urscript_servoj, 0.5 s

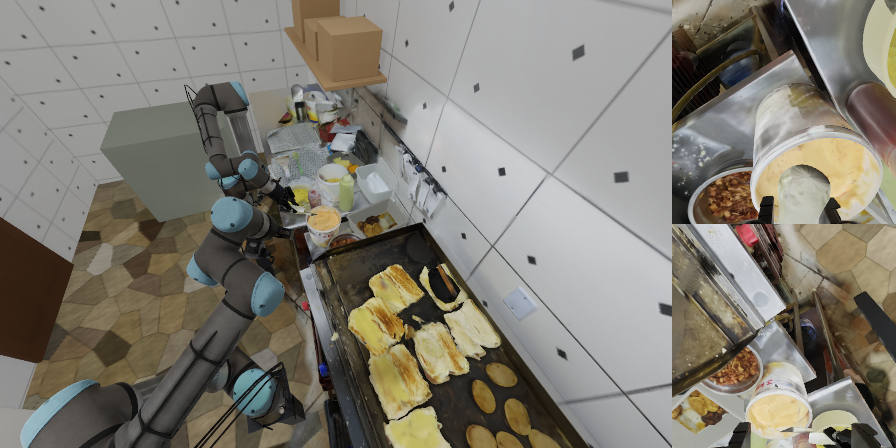R joints 126 -120 102 -99 -79 -19, 187 -146 550, 26 42 -87, -85 53 0, 65. L joints 3 -113 133 -119 -59 -51, 287 186 293, 52 -11 -85, 49 85 19, 32. Camera 203 -687 1232, 20 59 -78, 95 -32 0
servoj([2.2055, -2.1031, 1.7760, -1.7315, -1.3854, -0.3272]) # right
rq_move(65) # right
servoj([0.0556, -1.9757, 2.3155, -2.0779, -1.0355, -0.8983]) # left
rq_move(162) # left

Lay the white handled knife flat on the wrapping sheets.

servoj([0.3286, -1.9880, 2.3185, -2.0476, -1.0313, -0.9452]) # left
rq_move(254) # left
